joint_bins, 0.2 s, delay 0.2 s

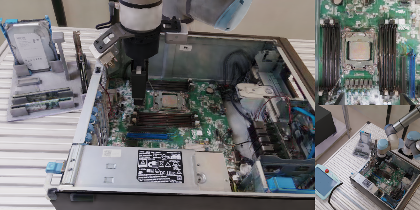R joints 49 -99 138 -131 -89 51, 341 -121 84, 0 0 -100, 100 -6 0, 88. Camera 759 -129 472, -69 9 -72, 6 100 7

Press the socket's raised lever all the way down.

125 125 130 129 128 125 254
